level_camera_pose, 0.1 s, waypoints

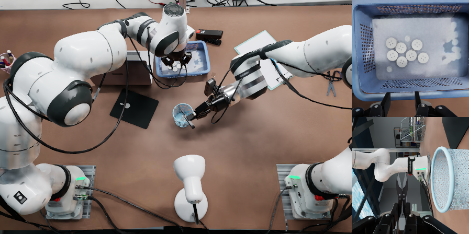R 43 872 293, -87 0 -50, 0 100 -1, 17. L -13 918 574, 1 100 1, 100 -1 8, 42. Camera 1028, -2 95 32, 100 2 0
R511718323413500450500600499017 L497730394501600501600499508042

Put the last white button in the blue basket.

R510718324413500451500600500016 L490726380500600500597500524042
